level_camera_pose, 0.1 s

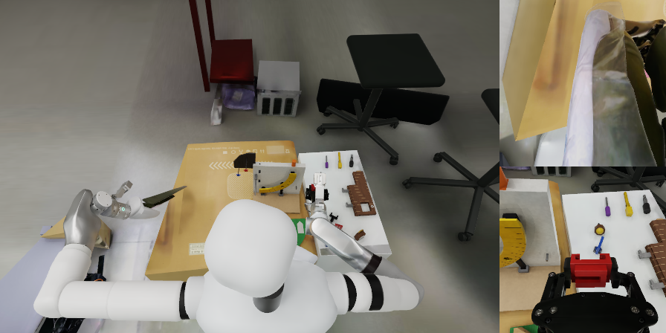R 258 1090 632, 14 49 86, 99 -9 -11, 43. L -406 1137 527, 47 86 21, 83 -51 23, 70. Camera 1250, -1 83 56, 100 1 0
R564773408514549586599491489043 L398784382547586521583449523070

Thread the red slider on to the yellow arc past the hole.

R559769411513538592599488491000
